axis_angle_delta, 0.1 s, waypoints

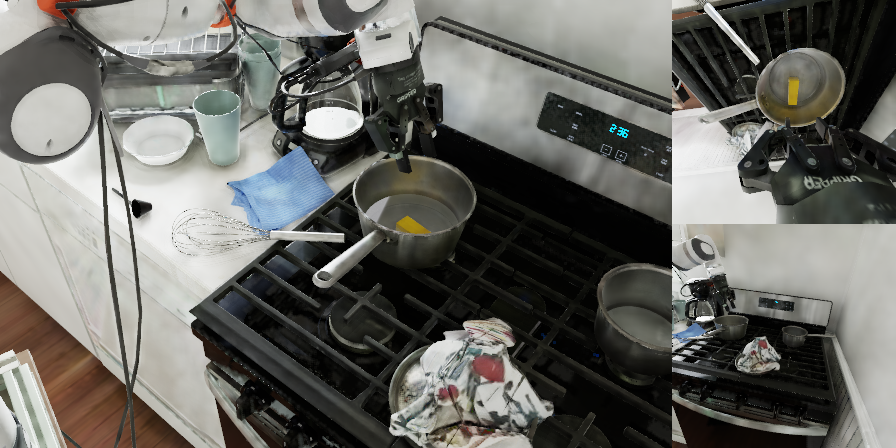R 689 9 207, 8 -35 -93, 99 16 3, 50. Camera 152 -604 839, 39 61 -69, 84 -54 0

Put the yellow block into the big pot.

position: 0.0 -0.1 0.3; rotation: -0.01 0.92 0.40 2.1; gripper: 5.0
